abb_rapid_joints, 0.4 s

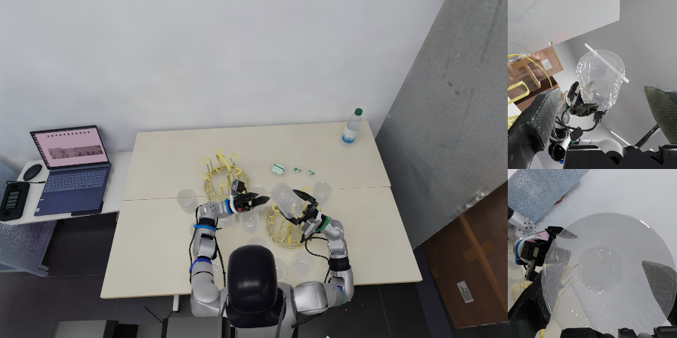R joints -17 -40 -14 -18 22 -21 45, 287 -119 294, 50 81 30, 39 -52 76, 77. L joints -69 19 -15 55 -81 70 -67, 332 -35 255, -1 -86 51, -28 49 82, 81. Camera -129 -6 1128, 55 -1 -83, -6 -100 -3
T_ROB_R: MoveAbsJ [-17.3,-40.2,-14.1,-17.7,21.9,-21.5,45.3], vmax, fine, tool0;
T_ROB_R: g_MoveTo 77.0;
T_ROB_L: MoveAbsJ [-69.3,19.0,-14.8,55.5,-80.7,69.6,-67.3], vmax, fine, tool0;
T_ROB_L: g_MoveTo 81.3;

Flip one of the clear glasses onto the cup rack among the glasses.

T_ROB_R: MoveAbsJ [-17.4,-40.3,-14.2,-18.0,22.6,-21.7,44.9], vmax, fine, tool0;
T_ROB_R: g_MoveTo 57.7;
T_ROB_L: MoveAbsJ [-70.3,18.7,-15.7,55.4,-81.1,70.0,-68.6], vmax, fine, tool0;
